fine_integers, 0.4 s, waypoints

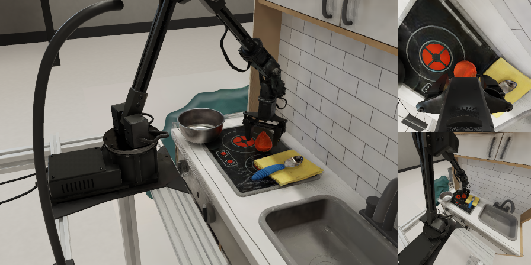R 306 69 37, -3 -1 -100, 72 -70 -1, 55. Camera -88 -635 483, 28 83 -48, 94 -33 -1
30640,6916,3691,-28912,-12241,448,5511

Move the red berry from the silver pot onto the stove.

28983,6900,10085,-28981,-12136,61,5600
